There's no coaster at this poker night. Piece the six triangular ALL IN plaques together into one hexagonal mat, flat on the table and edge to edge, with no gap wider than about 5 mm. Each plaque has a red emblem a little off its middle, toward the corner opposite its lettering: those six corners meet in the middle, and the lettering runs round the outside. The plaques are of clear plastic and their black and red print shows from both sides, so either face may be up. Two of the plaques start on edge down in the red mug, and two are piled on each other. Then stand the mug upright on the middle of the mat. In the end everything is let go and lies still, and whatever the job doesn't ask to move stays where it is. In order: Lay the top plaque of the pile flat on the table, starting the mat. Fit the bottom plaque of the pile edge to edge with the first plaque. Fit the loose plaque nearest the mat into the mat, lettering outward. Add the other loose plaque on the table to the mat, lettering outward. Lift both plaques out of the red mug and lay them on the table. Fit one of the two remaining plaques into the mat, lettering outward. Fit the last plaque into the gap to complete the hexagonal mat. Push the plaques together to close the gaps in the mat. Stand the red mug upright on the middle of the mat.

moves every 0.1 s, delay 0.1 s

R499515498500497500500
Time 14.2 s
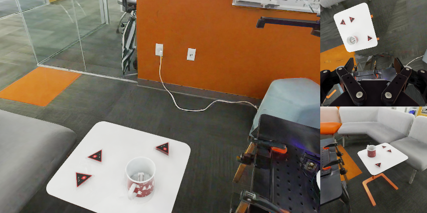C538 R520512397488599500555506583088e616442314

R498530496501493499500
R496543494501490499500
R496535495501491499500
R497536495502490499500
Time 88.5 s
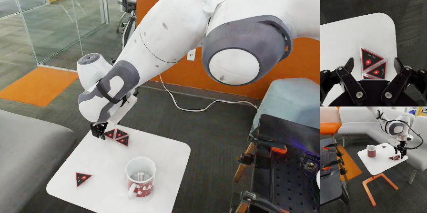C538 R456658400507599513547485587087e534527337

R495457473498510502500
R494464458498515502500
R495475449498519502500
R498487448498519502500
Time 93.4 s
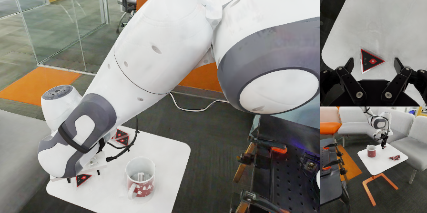C538 R444660347501600500594499535087e530522313

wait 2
R502500500500500500460
R502500500500500500460
R501500500500500500460
R501500499500500501460
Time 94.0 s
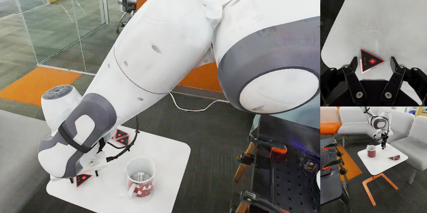C538 R444660347501600500594499535068e530521313

R500500499500499501460
R500500499500499501460
R499500500500499501460
R498500501500499501460
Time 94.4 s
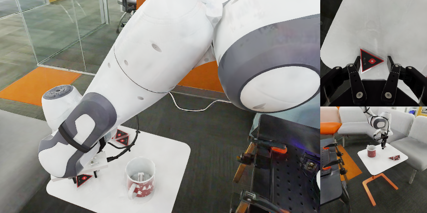C538 R445660347501600500594499535061e530521313

R498500501
hold
hold
hold
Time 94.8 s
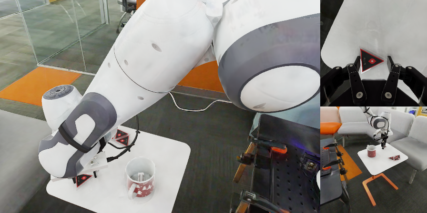C538 R445660347501600500594499535061e530521313

R500481503500500500490
R500462505
R503460519500505498490
R507464532500509495490
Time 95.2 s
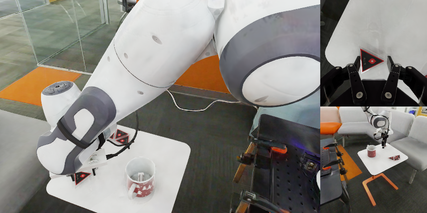C538 R443656348499600500594501535061e530518313

R512475542500512493490
R513487548501514492490
R511496549502516492490
R507500548502516492490
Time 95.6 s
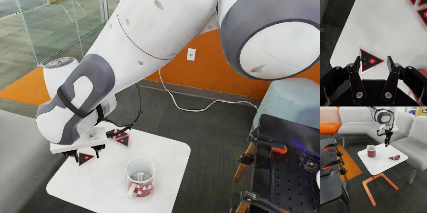C538 R447647362505600499597496524061e531513318

R500503535502512494490
R498507535503512494490
R497510536504512494490
R497512538504513494490
